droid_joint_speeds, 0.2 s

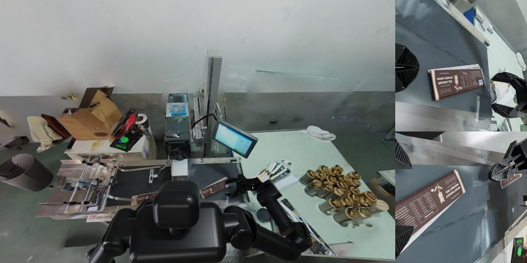R joints 30 -59 -12 -109 -20 -1 67, 304 -281 58, 12 78 -62, 99 -15 0, 76. L joints 18 35 -34 -138 -16 31 -28, 285 -31 55, 43 -76 -49, -90 -33 -27, 0. Camera -125 -53 1174, 65 -4 -76, -4 -100 2

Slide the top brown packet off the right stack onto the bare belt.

[-1.13, -0.04, 0.99, 0.60, 0.21, -0.45, 0.54, 0.24, -0.70, -0.42, -0.64, 0.48, -0.31, 0.18, -0.26, 1.00]
